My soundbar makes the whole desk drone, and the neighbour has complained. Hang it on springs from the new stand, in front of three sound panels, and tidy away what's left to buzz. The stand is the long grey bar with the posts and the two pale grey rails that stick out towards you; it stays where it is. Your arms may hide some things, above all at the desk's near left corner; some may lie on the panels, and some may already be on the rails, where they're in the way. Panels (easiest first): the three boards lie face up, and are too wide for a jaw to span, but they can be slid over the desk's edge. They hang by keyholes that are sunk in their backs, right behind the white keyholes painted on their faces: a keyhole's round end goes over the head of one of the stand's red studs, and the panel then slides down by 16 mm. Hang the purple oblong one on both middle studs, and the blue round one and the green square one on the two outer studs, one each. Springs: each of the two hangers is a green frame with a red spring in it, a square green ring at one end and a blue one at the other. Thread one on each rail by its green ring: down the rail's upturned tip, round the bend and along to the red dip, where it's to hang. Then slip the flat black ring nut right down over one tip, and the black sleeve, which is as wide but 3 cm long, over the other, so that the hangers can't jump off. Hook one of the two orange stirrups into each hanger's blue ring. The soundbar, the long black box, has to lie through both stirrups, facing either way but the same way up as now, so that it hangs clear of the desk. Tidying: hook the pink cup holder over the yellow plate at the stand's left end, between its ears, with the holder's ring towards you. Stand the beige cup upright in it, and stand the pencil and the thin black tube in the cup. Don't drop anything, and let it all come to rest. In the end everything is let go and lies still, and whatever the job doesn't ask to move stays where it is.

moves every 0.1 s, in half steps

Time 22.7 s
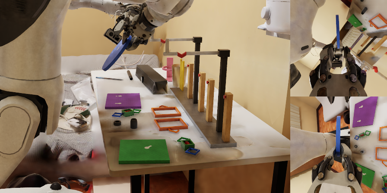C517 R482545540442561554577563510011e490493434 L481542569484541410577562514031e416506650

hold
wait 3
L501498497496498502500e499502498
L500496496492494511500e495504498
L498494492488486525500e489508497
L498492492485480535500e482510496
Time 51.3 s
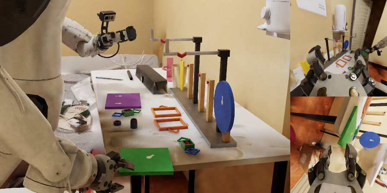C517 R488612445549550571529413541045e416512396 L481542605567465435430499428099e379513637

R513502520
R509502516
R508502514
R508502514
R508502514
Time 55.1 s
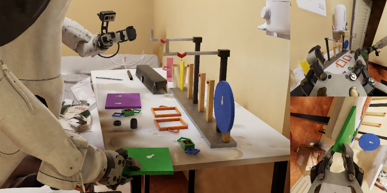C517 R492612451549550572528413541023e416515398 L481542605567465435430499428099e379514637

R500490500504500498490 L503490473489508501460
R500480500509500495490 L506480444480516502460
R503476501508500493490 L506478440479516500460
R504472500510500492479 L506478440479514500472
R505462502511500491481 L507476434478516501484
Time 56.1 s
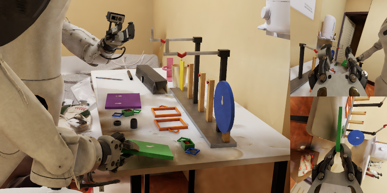C517 R492596451553532579518405527011e417509395 L484532577552444435415476452041e387524634

R529430507510492481490e492494498 L508478443481516499500e536520499
R540420503511494478490 L506476440479516500500e541518500
R523448504506494485490 L502486462488510500500
R524448507504492486490 L504486461487510501500
R531434510506490483490e490506503 L505482451483514502500
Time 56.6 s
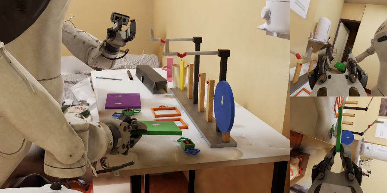C517 R498583452550522584505403522011e417506394 L485528565545435439411470466041e394529632

R542420509508490477490e488512507 L505478443480516502500e543522490
R530444504506496483490 L504484461488510500500e541508505
R528444510504494482490 L503486460488512500500
R531432515505490479490 L505484451484512500500
R540418515505488477490e501516506 L507480442480514502500
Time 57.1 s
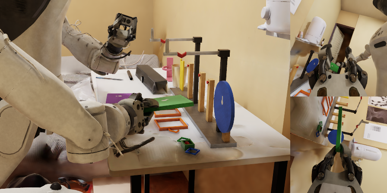C517 R504569454546512588490402519011e417507395 L487524553539427444408465481041e402535627

R528442510505492484490e490526510 L504486461487510501500e540512494
R529440511505494484490 L504486461487510501500e548508496
R530432518503490480490 L505486451487514501500
R537420521504486477490 L505480443482516501500
R524442514504490482490e507520508 L504486461487510501500
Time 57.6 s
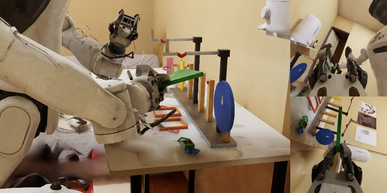C517 R510555458539505592476404515011e419510395 L488519542535420450407463495041e411540621

R523444517502490483490e505524509 L506488460487510501500e542512481
R528434521503490480490 L505486451483514502500e554512475
R534418525501488477490 L506480440482516501500
R521442518500490484490 L503486460488512500500
R519444522500490484490 L503494485495504498500
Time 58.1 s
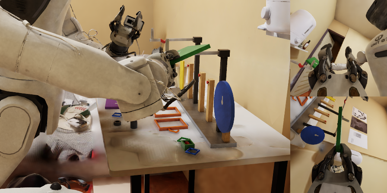C517 R516542462531501595464408512011e423512396 L489516532531415457408462509041e419543615

R518436529499486482490e524516507 Le521492509
R523422533500484479490e530518509 Le521490513
R519442522502490483490
R516444525499490482490
R516438533497488481490
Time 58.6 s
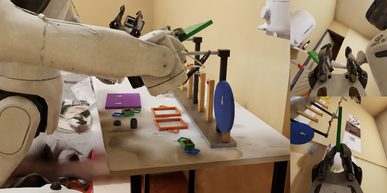C517 R520530469520500598452413510011e430514397 L489516532530415458408463509041e422542616

R518424538496484477490
R510444526498488483490 Le512492509
R509444529498490483490 Le515492510
R506440540494486481490
R507426546494484476490
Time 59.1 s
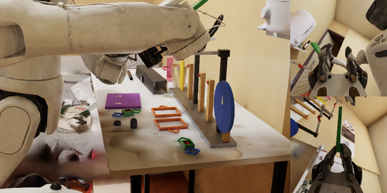C517 R522517477509503600440420508011e438516399 L489516532530415457408463509041e424541617

R506446531498488483490
R499448532496488484490
R495446541491486480490
R495432549491484475490
R488436552489484476490e546484509
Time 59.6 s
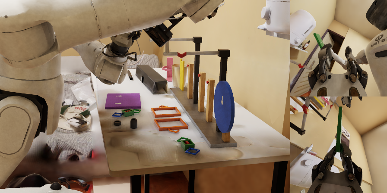C517 R522506487499511599430429507011e448516403 L489516532530415457408463509041e424541617

R480440555487484475490e545476507
R478448547486486478490 Le508494507
R469452547486486478490 Le508494507
R459456550485486476490
R459462545486486478490
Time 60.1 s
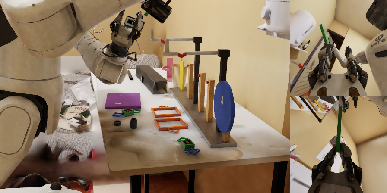C517 R515496499491526596419443508011e456512405 L489516532530415457408463509041e425541617

R452470542484488479490e518470495
R446478539484490479490e509466491
R449482532485492481490
R461486524491492487490
R467488518493494488490
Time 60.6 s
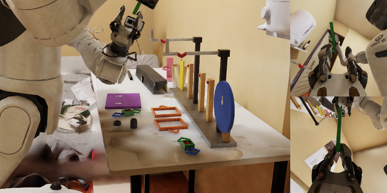C517 R505493506489539592412454509011e459507404 L489516532530415457408463509041e425541617

R470490516494496489490e501480493
R474490514494496489490e500476491
R478492510495496491490
R482492510496496493490
R486494508497496495490
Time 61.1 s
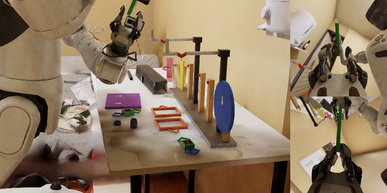C517 R500492509489544589410458509011e459504403 L489516532530415457408463509041e425541617

R488494507499496494490
R488494507499498494490e499484494
R488492507499498494490e498482492
R487494505497496495490
R489494504
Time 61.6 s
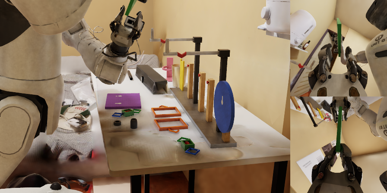C517 R498492510489546588409460510011e459502402 L489516532530415457408463509041e425541617

R493494504
R495494503
R495494503
R496494502
R496494502
R496494502
R496494500
R496494500
R496496502
R496496502
R496496502
R498496501
R498496501
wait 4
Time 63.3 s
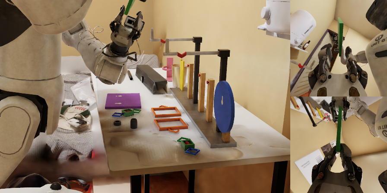C517 R497492510489546588408461509011e460502403 L489516532530415457408463509041e425540618

hold
L500482491503498505500
L499464482508494510500
L499456482505496504500
L505460484
L512464484
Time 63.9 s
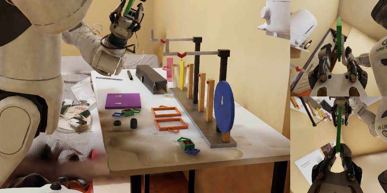C517 R497491510489546588408461508011e460502403 L490509528535418455409458504041e425539620

L513462482
L508476489500500500460
L501488497500500500460
L500496500500500500473
L500498500500500500490
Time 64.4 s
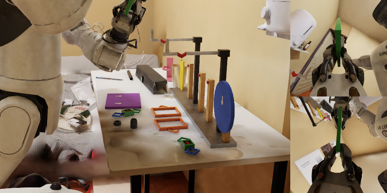C517 R497491510489546588408462508011e460502403 L492505526535418455409458504011e426539619

L500498500500500500490
L500498500500500500490
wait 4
R500500500500500500522
R500500500500500500522
R500500500500500500518
hold
hold
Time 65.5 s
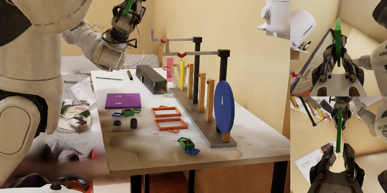C517 R497491510489546588408462508031e459502402 L491505526535418455409458504011e426539619

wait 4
R501490481
R503482464
R510480460
R508488477
R506490483
